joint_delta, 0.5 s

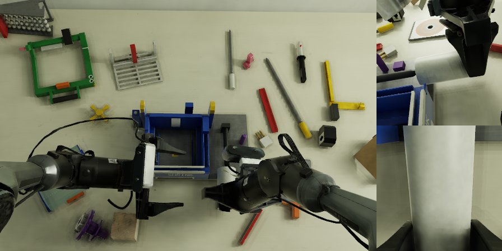R joints 35 93 -38 24 34 14, 193 -115 39, -1 26 -97, 0 -97 -26, 41. L joints -28 108 -35 72 -58 -9, 230 -3 98, 7 -91 -41, -97 3 -24, 98. Camera 3 2 849, 42 -3 -91, 0 -100 4

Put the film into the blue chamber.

R483512475497530490496 L500500500500500500501
